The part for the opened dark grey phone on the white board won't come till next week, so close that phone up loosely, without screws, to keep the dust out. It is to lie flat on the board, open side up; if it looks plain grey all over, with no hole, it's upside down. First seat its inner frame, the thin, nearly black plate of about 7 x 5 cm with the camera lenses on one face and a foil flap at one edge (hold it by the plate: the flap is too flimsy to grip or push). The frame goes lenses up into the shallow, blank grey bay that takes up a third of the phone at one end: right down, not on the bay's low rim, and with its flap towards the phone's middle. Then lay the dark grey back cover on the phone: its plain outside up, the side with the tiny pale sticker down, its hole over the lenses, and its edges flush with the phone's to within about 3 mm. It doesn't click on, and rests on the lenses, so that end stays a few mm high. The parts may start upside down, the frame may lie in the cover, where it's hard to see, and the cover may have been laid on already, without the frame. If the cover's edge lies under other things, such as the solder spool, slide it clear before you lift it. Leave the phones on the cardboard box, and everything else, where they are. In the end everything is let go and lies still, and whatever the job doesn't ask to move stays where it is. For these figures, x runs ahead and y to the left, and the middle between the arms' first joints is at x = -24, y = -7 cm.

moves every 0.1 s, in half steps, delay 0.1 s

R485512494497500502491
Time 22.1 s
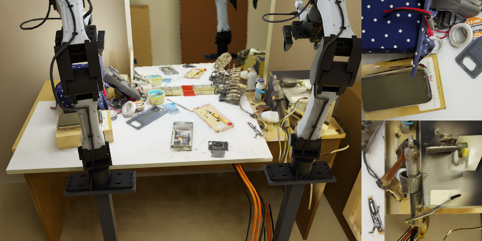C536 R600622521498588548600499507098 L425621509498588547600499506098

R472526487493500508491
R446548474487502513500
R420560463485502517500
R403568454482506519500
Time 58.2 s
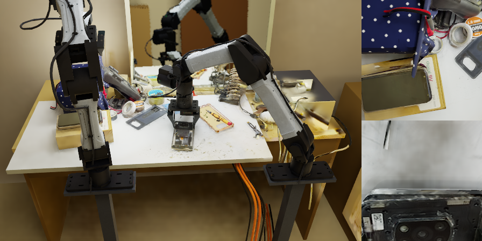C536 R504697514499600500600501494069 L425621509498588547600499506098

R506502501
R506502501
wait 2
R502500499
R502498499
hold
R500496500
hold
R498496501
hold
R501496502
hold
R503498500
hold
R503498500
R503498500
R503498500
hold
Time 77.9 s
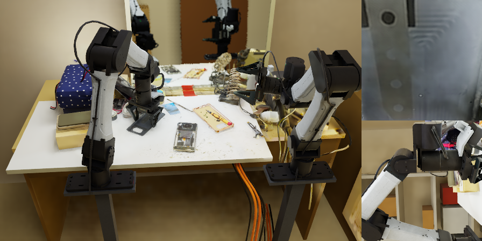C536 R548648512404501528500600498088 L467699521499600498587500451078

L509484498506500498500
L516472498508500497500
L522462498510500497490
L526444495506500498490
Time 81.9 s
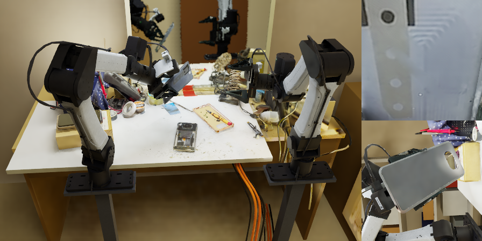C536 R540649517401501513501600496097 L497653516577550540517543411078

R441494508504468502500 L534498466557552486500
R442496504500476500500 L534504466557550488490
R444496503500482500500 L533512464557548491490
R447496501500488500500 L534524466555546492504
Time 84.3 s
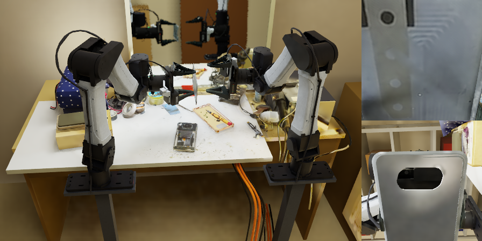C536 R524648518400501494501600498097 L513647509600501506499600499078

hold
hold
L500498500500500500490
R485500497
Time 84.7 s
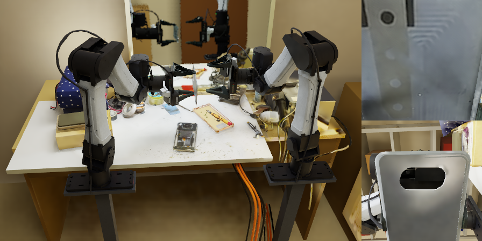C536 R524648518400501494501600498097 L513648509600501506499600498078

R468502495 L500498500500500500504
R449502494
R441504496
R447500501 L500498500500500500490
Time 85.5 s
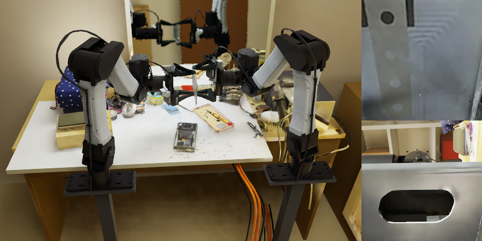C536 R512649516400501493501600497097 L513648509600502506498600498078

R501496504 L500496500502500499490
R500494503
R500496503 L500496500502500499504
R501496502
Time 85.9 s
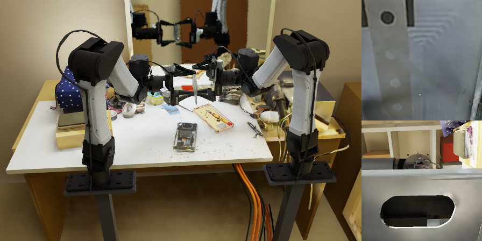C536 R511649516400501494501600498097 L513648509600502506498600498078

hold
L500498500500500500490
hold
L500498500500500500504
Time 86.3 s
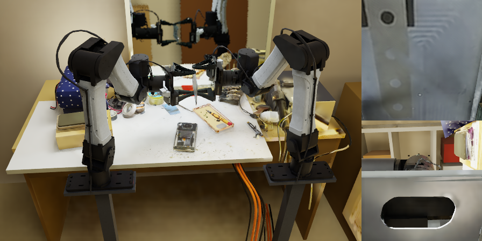C536 R511649516400500494501600498097 L513648509600501506499600498078

R498500501
R496500501
R496500501 L500498500500500500490
hold
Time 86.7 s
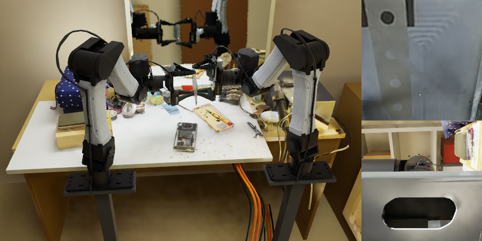C536 R511648516400500494500600498097 L513648509600501506499600498078

L500498500500500500504
hold
R499500498500500500474
R499500498500500500474 L500498500500500500490
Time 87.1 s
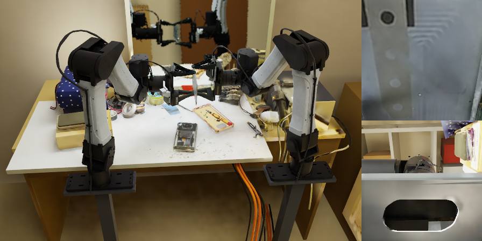C536 R511648516400500494500600498091 L513648509600502506499600498078

R499500498500500500487
R500500500500500500494 L500498500500500500504
R500500500500500500494
R500500500500500500494
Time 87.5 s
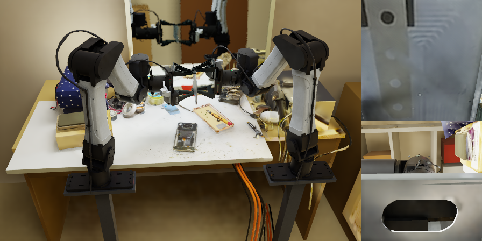C536 R511648516400500494500600498078 L513648508600502506499600498078

R500500500500500500504 L500498500502500499490
hold
L500500500500500500504
hold
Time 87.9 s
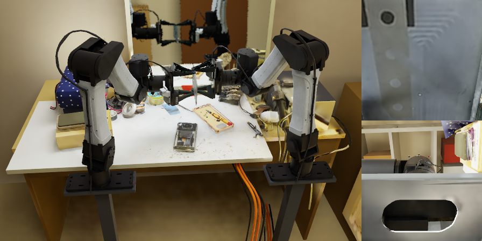C536 R511648516400500494500600498078 L513648508600502506498600498078

L500500500502500499519
L500500500502500499519
L500502500500500500511
L500504500
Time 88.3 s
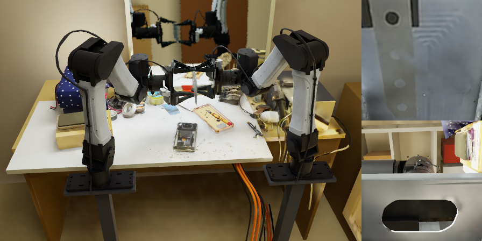C536 R511648516400500494500600498078 L513647508600501506499600499096

L500504500
L500504500
L500504500
L500504500
L482504499
L463502498
R517504499498502497500 L425498495486492501500
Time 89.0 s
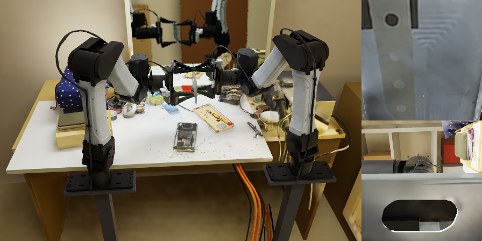C536 R511648516400500494500600498078 L512647508600501506499600498096

R533508500496504495500 L393490493473482501500
R528526493485512484500 L387476492452466500500
R520538484477518474500 L398468493436456499500
R510544480478522466500 L408464499431446496500
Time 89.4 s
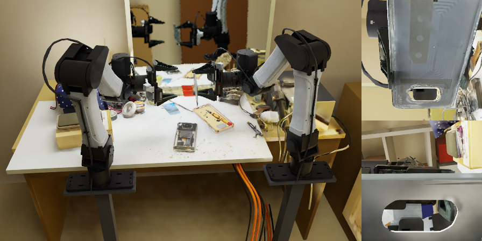C536 R512652516400507496508599488078 L496646508598506518498597477096

R502544483486524460500 L409464510429436494500
R496542482492520458500 L406470520427430494500
R493532491501518456500 L404464527428426493500
R490518503508514458500 L401446532435422492500
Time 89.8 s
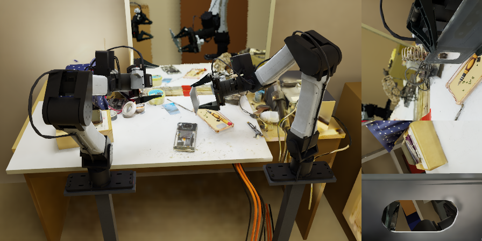C536 R513664511406534501531589467078 L482643505589521541512577437096

R489514506512510457500 L398440532441420493500
R492514506512506457500 L395444531441418493500
R494518505511504456500 L394448530440416491500
R494522505513500455500 L390448528443414492500
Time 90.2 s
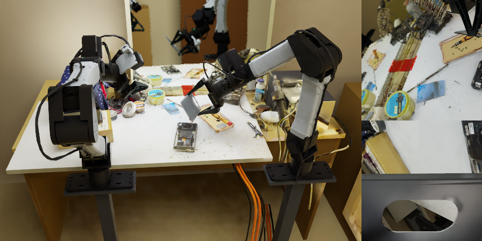C536 R511670509418558502553576463078 L468637506570540560542545421096

R494534505510498451500 L389450526444412493500
R495540504509494450500 L384452524444410493500
R495538504510494451500 L382458524444406493500
R495536504510490451500 L379458521448404495500
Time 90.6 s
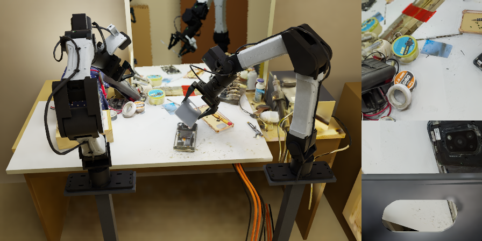C536 R509675507437578499573558464078 L453630506545561565574516435096

R497536502512488450500 L377458518450402498500
R498536504512486450500 L380458515454404500500
R500536503512484450500 L381460514458406505500
R500534503513482452500 L399468513468422507500
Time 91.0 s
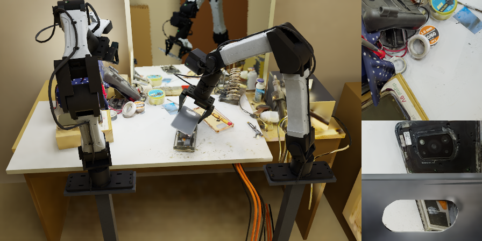C536 R508681505462592496589536471078 L437625507519581556596497472096

R500534503513480452500 L415474511478436507500
R501536504513478452500 L441482508489458509500
R502538509513478455500 L461486508496474508500
R505542516511482466500 L474490505501486507500
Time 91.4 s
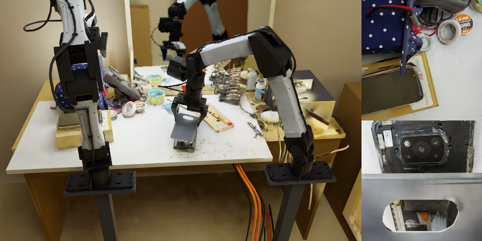C536 R506686503488599495598511483078 L428622508504588547600496500096

R510542523509488475500 L479492506502490506500
R512528519506492485500 L481492505502494506500
R511512511504496492500 L484492505502494506500
R511502507 L487492505502496506500
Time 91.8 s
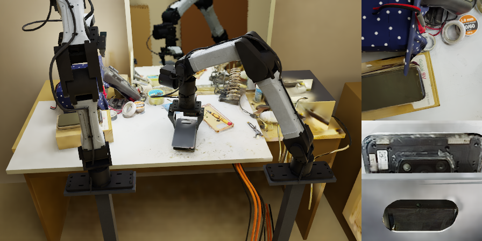C536 R506693505499600498599501490078 L427622508501589546600497504096

R509500505 L491496505
R510500503 L494498505
R510500503 L497498502
R508500504
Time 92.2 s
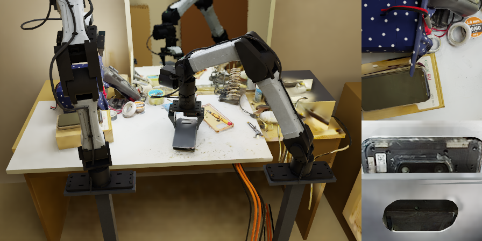C536 R506693506500600499600500490078 L425621509499588547600499505096

R507500502
R507500502
R504500502
hold
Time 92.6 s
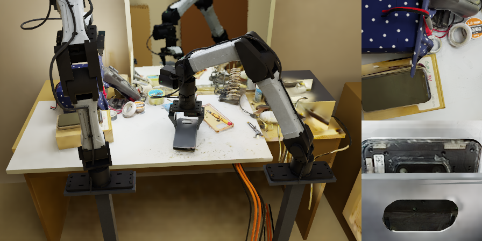C536 R507693506501600499600499491078 L425621509498588547600499505096

hold
R502506506
R503512513
R502518516
R505522519
R502522516
R498518514
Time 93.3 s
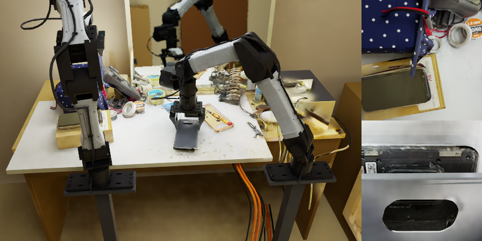C536 R508694507502600499600498491078 L425621509498588547600499505096

R497514510
R499512508
R501510507
R501510507
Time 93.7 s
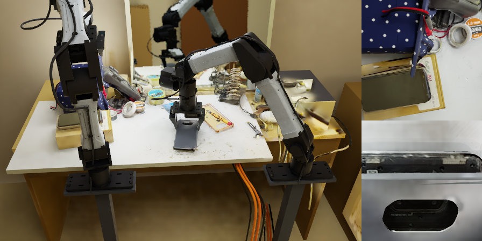C536 R507695507501600499600498492078 L425621509498588547600499505096

R501510507
R501508504
R500504503
hold
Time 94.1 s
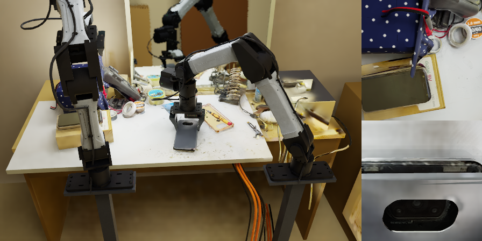C536 R508696508501600499600498491078 L425621509498588547600499505096

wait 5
R498500501
hold
R498500504
R497500502
R497500502
R497498502
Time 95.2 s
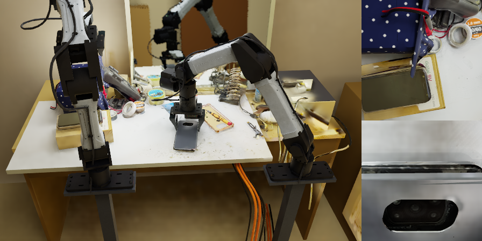C536 R508697508502600499600498491078 L425621509498588547600499505096

R497498502
R497498502
hold
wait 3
R500500500499500498521
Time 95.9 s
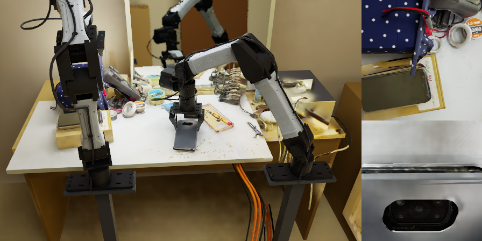C536 R507697508501600499600499491078 L425621509498588547600499505096

R500500500500500500521
R503500498499500498512
R505500496
R502492499500500500500
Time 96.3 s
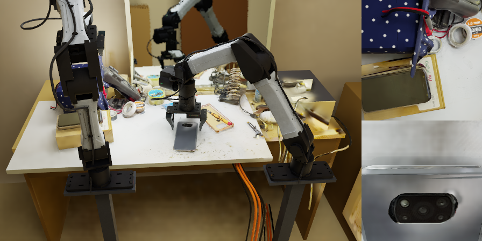C536 R507697509501600499600499491098 L425621509498588547600499505096

R498482501502500503500
R497460502504500505500
R494438502505500506500
R492406503505500506500
R491380505505500506500
R489364506506498508500
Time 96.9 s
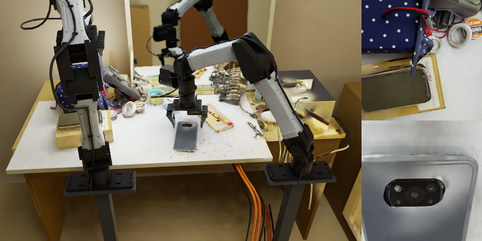C536 R508691508504600497599495491098 L425621509498588547600499505096

R489362506507498509500
R491384505507498509500
R492406503506500508500
R496438501506500508500
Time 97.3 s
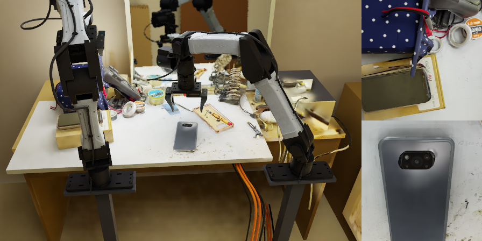C536 R507674509504600497600495492098 L425621509498588547600499505096

R496462501505500506500
R502478499
R500478500
R502480499
R502480499
R502480499
R502480499
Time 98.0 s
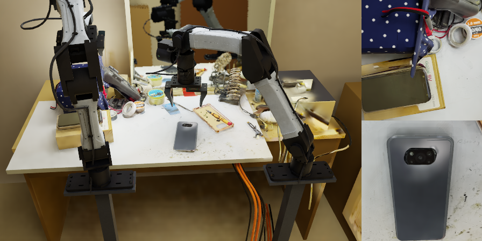C536 R506670509503600498600497492098 L425621509498588547600499505096

R500482500
R500486500
R499494498
R500500500
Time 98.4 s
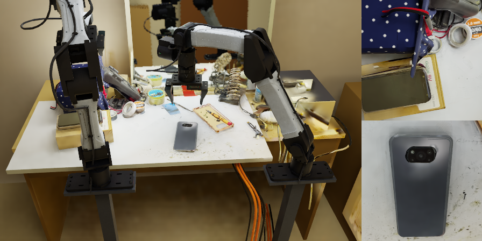C536 R506668509501600499600499492098 L425621509498588547600499505096

hold
hold
hold
hold
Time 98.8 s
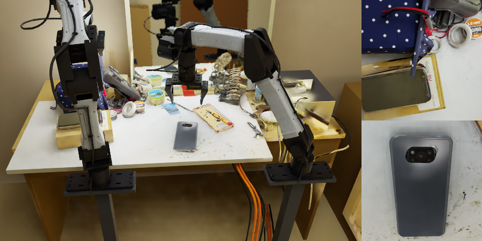C536 R507668509501600499600499492098 L425621509498588547600499505096

hold
hold
hold
hold
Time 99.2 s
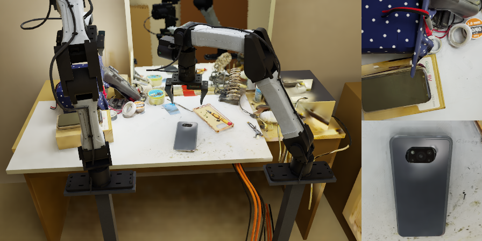C536 R507668509501600499600499492098 L425621509498588547600499505096

hold
hold
hold
hold
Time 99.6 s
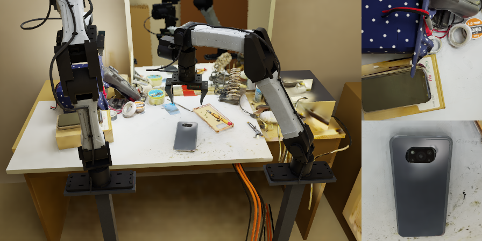C536 R507668509501600499600499492098 L425621509498588547600499505096

done
